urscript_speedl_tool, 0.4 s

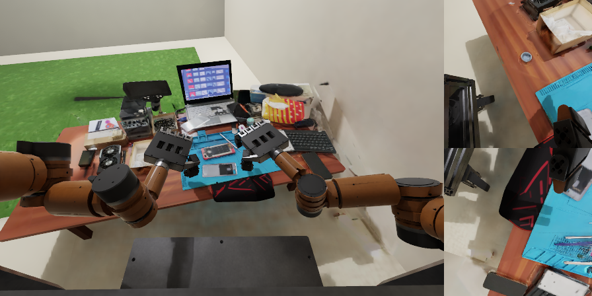R 107 613 517, -2 100 3, -15 2 -99, 94, tips -93 -64 157, -136 -163 151, -111 -183 149, -37 -90 43, -19 -109 35. L -155 598 472, -5 100 3, -47 -5 88, 87, tips -95 67 155, -131 159 151, -104 176 150, -37 91 42, -18 109 35. Base. Camera 711, 0 73 68, 100 0 0

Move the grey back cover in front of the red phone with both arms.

speedl(in_tool([0.000, 0.000, 0.000, 0.00, 0.00, 0.00]), a=5) # right
rq_move(95) # right
set_thumb([0.000, 0.000, 0.000]) # right
set_index([0.000, 0.000, 0.000]) # right
set_middle([0.000, 0.000, 0.000]) # right
set_ring([0.000, 0.000, 0.000]) # right
set_little([0.000, 0.000, 0.000]) # right
speedl(in_tool([0.017, -0.002, 0.000, 0.01, 0.00, 0.00]), a=5) # left
rq_move(109) # left
set_thumb([0.000, 0.000, 0.000]) # left
set_index([0.000, 0.000, 0.000]) # left
set_middle([0.000, 0.000, 0.000]) # left
set_ring([0.000, 0.000, 0.000]) # left
set_little([0.000, 0.000, 0.000]) # left
set_base([0.000, 0.000, 0.000])
